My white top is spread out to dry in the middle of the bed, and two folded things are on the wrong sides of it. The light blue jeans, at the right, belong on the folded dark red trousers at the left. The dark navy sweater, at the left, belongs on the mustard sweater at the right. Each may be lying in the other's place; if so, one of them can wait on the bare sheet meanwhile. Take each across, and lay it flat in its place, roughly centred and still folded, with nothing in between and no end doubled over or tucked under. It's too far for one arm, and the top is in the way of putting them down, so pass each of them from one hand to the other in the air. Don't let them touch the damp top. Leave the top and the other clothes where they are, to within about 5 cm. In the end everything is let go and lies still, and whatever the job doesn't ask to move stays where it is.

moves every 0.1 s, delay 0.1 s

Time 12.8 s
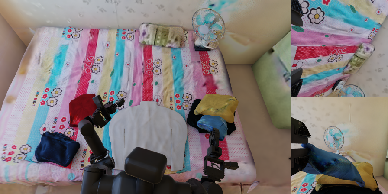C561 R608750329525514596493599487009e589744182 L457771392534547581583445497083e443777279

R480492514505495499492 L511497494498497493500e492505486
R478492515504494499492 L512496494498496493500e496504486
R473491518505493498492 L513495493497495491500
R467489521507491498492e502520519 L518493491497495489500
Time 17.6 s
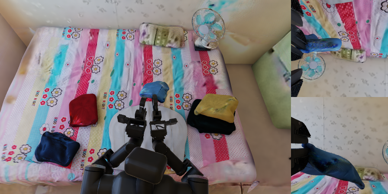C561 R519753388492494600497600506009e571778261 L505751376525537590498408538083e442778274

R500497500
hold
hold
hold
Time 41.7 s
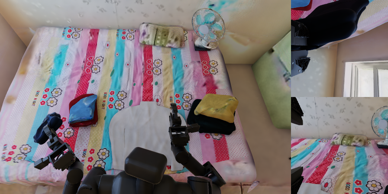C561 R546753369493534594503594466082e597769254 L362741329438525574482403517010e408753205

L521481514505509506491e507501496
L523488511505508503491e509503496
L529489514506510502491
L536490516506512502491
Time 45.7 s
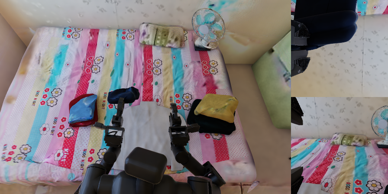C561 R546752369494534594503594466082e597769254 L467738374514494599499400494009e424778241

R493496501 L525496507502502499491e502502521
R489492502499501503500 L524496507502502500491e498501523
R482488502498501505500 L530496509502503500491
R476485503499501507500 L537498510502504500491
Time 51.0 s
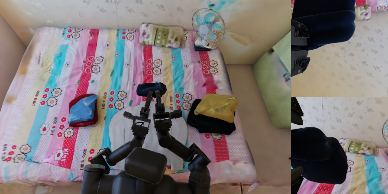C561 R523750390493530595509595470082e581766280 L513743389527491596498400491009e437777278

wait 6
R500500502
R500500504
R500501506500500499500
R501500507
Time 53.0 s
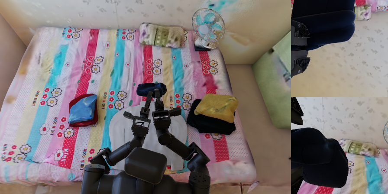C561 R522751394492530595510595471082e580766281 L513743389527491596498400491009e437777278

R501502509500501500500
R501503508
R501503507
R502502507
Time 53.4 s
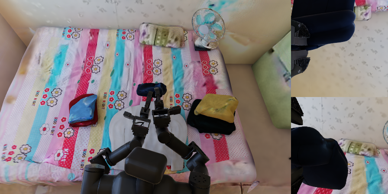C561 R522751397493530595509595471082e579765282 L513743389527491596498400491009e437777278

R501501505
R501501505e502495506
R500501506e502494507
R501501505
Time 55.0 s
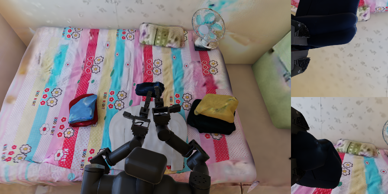C561 R523752400494530595509595471039e579763285 L512744389526492596498400492010e437777278

R500502500 L503498498
R500502500 L503498498
R500502500 L503498498
R500502500 L503498498
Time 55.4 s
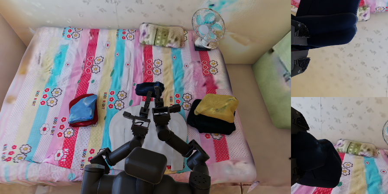C561 R523752400494530595509595471039e579763285 L512744389526492596498400492010e437777278

R500503500 L503498498
R500503500 L503498498
R500502500 L503498498
R500502500 L503498498
R500502500 L503498498
R500503500 L503498498
R500503500 L503498498
R500502500 L503498498500501500519
R500502500 L503498498500501500519
R500502500 L503498498500501500516
R499501500500500500469 L502499499500501500506
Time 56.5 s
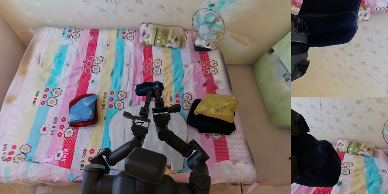C561 R523752400494530595509595471032e579763285 L512743389526492596498400492022e437777278

R500498500501500500477 L499504501
R500496500501500500477 L499505501
R500497500501500500478 L498504501
R501498500 L498504501
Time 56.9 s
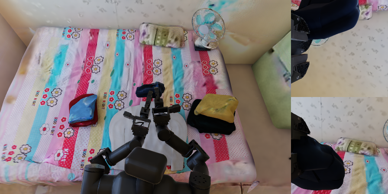C561 R523753400494531595510595470023e579763285 L514742388527491596497400491028e437777277

R500498500 L494504496500500500506
L490503490500500500506
R509496500500502500490 L481502483497500501516
R517493500500504500490 L474501480494500502513
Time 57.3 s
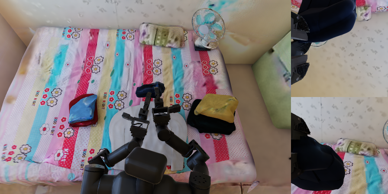C561 R523753400494530595509595470022e580763285 L511744386527492596498400493033e434777276

R527488500501506501490 L472499484493500502521
R532485499502508501490 L475498489492500502516
R534485499501508500490 L477497492491500503511
R533486499501507500490 L479497494491500503516
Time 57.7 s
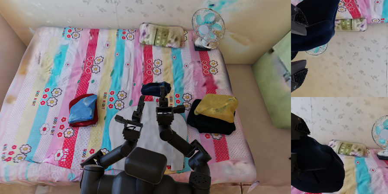C561 R534748400502529596506595471022e582762284 L500745380528505596502400505054e424776273

R534483500502508500490 L480496494492500502512
R535484500501508501490 L480495494492500502509
R524489500500505501490 L486495496495500502500
R525488499501506500490 L487494497495500502512
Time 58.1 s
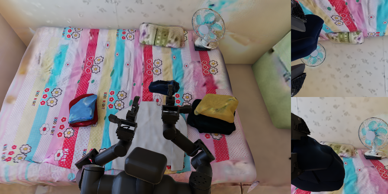C561 R547743400512528595503596471022e586761285 L492745378527519594505402518067e418773274

R529486499501507500490 L485497496493501502511
R536484500501508500490e503500498 L481494496493500502509
R526488500501506500490e501502498 L487496497495500502500
R525491499501506501490 L492495498498500501505
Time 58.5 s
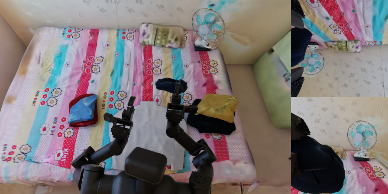C561 R557738399520527594501596472022e588760285 L487745376526529592508404528077e414771276

R529490499500507501490 L494497498498500501500
R537485499501508500490 L493497498497500501500
R526488500501506500490 L495497498
R526492499501506500490e501501499 L498496499
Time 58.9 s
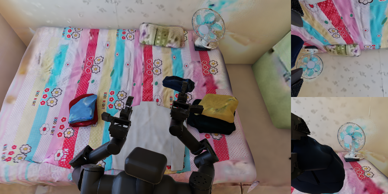C561 R569733399529526592497596474022e590758285 L483745375526534590510406533082e412769277

R531492498501507500490e501502498 L501498500
R538492497500509501490 L501498500
R527495499500506501490
R527496498501506500490
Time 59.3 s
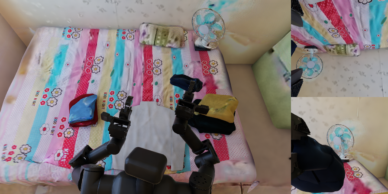C561 R581730398538525589494597475022e591758284 L483744375525534591510406533082e412769277

R533497496501508500490
R540497495501509500490
R527499497500506500490e498504497
R527499497500506500490e496506497
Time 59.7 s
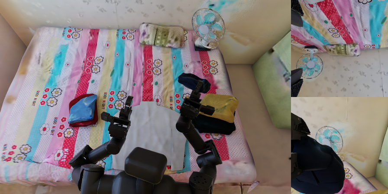C561 R593728397546524586492597477022e593757284 L483744375526534591510406532082e412769277

R532500496500507501490
R540499495501509501490
R528499496501507500490
R528499496500507500490
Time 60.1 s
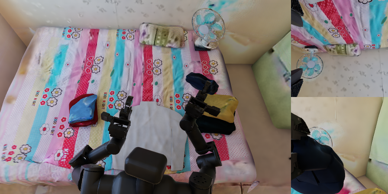C561 R605727395554523581489597479022e593758283 L483744375526534591510406532082e412769277

R533499496500508500490
R540497495501509500490e498502500
R528497496501506500490e495504499
R527502496500506501490
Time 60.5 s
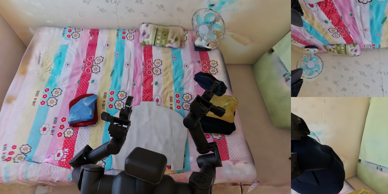C561 R617726394562522575487597482022e594757283 L483744375526534591510406532082e412769277

R533503496500507500490
R539502495501508500490
R528501497501506500490
R526503497500505500490e498502500
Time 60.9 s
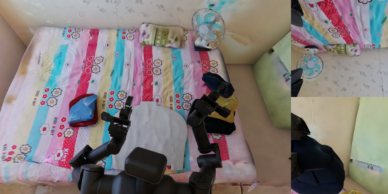C561 R628726393568522570486598483022e594757283 L483744375526534591510406532082e412769277

R531506497500505500490e497502499
R539509495501507501490
R527508497500505501490
R524511498500504500490
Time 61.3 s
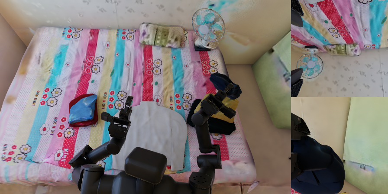C561 R642728391573521565484598486022e594757282 L483744375526534591510406532082e412769277

R529513498500504500490
R531516496500505501490
R521523496500504500490
R511533496499503500490
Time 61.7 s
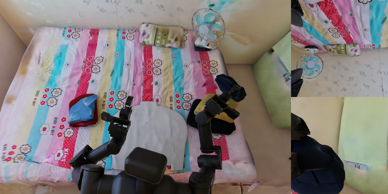C561 R651732391576521561483598488022e594757282 L483744375526534591510406532082e412769277

R503528498e490510495
R494523494e489513492
R487523489500500501490
R488522492
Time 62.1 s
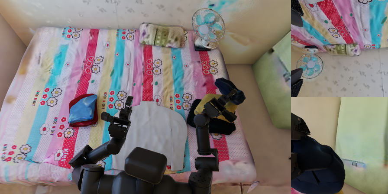C561 R653742389578521559483598488022e591761280 L483744375526534591510406532082e412769277

R485520491498500502490
R480522487
R481522490498499502490
R482525491498499502490
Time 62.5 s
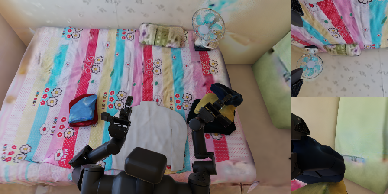C561 R646751384578524558480597486021e588766275 L483744375526534591510406532082e412769277

R482526488498500502490
R483526491498499502490
R486527492498499502490
R486531491498500503490
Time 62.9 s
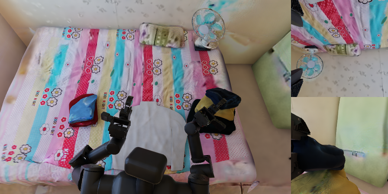C561 R640760380577526558478596485021e585770270 L483744375526534591510406532082e412769277

R487529493498500503490
R489527495498499502490
R491527495498499502490
R490528495497500503490e501502493
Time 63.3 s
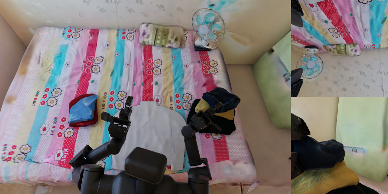C561 R636769377576529558476596484020e582773267 L483744375526534591510406532082e412769277

R493520497e505500497
R495515498
R496515498498499501490
R495517498498499502490
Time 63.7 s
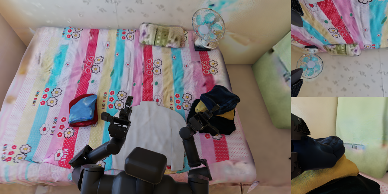C561 R634774376576530558475595483020e582773265 L483744375526534591510406532082e412769277

R495517498498499503490
R495517498497500503490
R496515498497500502490e506498500
R496516498497500503490e507498499
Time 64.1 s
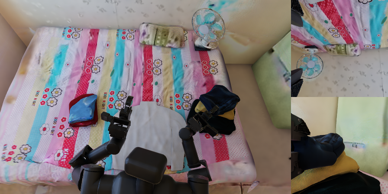C561 R633777376576531558474595483020e582774264 L483744375526534591510406532082e412769277

R497516498497499502490
R497516498497499502490
R497515498497499502490
R497513499498500502490
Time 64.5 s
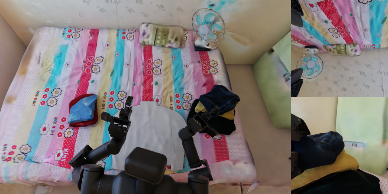C561 R633778375576532557474595482019e583773264 L483744375526534591510406532082e412769277

R497512499498500502490
R497512499497499503490
R497512499497499502490
R497510499
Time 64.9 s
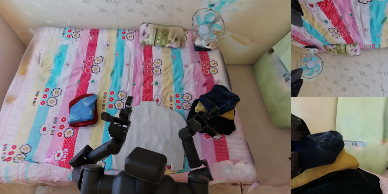C561 R632779375575532557473595482019e583773264 L483744375526534591510406532082e412769277

R497509499
R498507499
R498506500
R498506500
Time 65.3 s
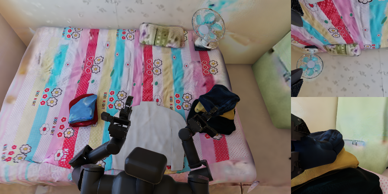C561 R632780375575533557473594481019e583774264 L483744375526534591510406532082e412769277

R498505500
R499505500
R499505500
R498505500
R498505499
R499505499
R499505500
R498505500
R498505499
R499507499500501500490
R499509498501502499490
R500511496501503499490
R501512495500504499490
R502513495500504499490
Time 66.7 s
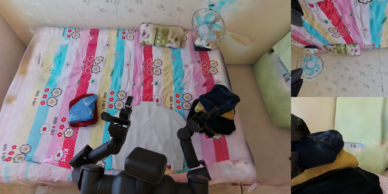C561 R632781375578529556475596485019e580774265 L483744375526534591510406532082e412769277

R502512495500503499490
R503512495500504500490
R503513494500504500490
R503512495e500499502
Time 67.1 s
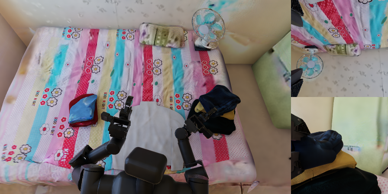C561 R632782374581525554478597488019e577775266 L483744375526534591510406532082e412769277

R503511495
R503509497
R503508497
R503508497
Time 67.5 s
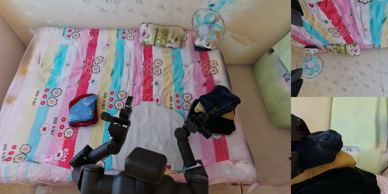C561 R632783374581524553479597489019e577775266 L483744375526534591510406532082e412769277

R502508496
R502508496
R503508497
R503508497
R503508497
R503508497
R502508497
R502507496
R503508496498501501540
R503508497498501501540
R503505497499501501540
R501496500501500499540
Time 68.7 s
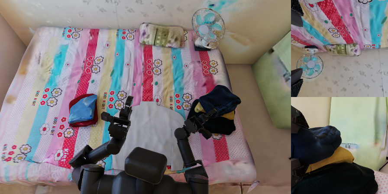C561 R632787373581527552476596486048e577775266 L483744375526534591510406532082e412769277

R501493501501500499529
R501495501501500499518
R501496501501500499508
R501498500
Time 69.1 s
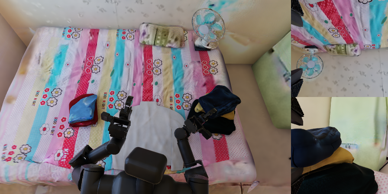C561 R632786373581527552477596487082e577775266 L483744375526534591510406532082e412769277

hold
hold
hold
R498500498
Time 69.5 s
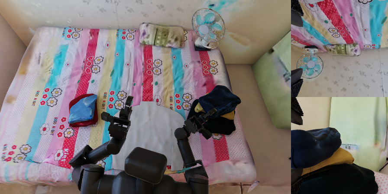C561 R633786373581526552477597487083e577775266 L483744375526534591510406532082e412769277

R495500496
R489501493
R484502490
R481503489
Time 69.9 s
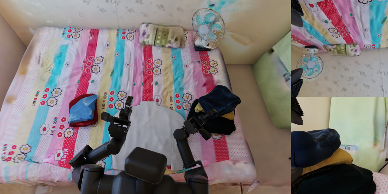C561 R631785371582525552478597488083e576775265 L483744375526534591510406532082e412769277

R480503488
R479501488
R479501487
R475494486
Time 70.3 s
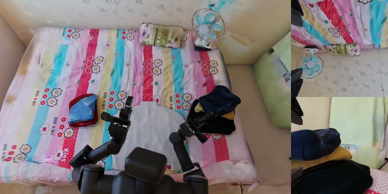C561 R623785366582525552478597487083e574777261 L483744375526534591510406532082e412769277

R471487484e483506489
R471477485e481506490
R474472484
R483475489
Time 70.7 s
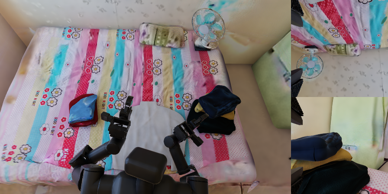C561 R612777359582525552479597487083e569779257 L483744375526534591510406532082e412769277

R489484494
R496493497e503499502
R498498499e506499503
hold
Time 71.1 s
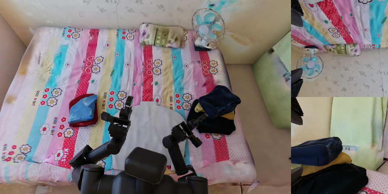C561 R609771356582526552477596487083e566780256 L483744375526534591510406532082e412769277

hold
hold
hold
hold
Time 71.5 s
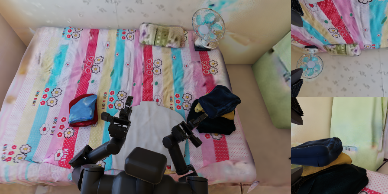C561 R608771357582526552477597487083e567780257 L483744375526534591510406532082e412769277

hold
hold
hold
hold
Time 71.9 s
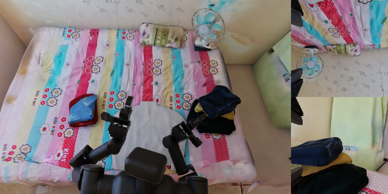C561 R608771357582526552477597487083e567780257 L483744375526534591510406532082e412769277

hold
hold
hold
hold
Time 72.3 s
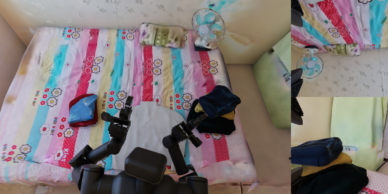C561 R608771357581526552477597487083e567780257 L483744375526534591510406532082e412769277

hold
hold
hold
hold
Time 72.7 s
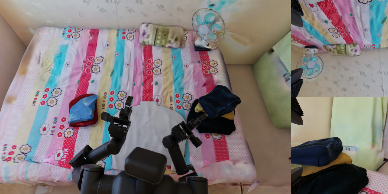C561 R608771357581526552477597487083e567780257 L483744375526534591510406532082e412769277

done
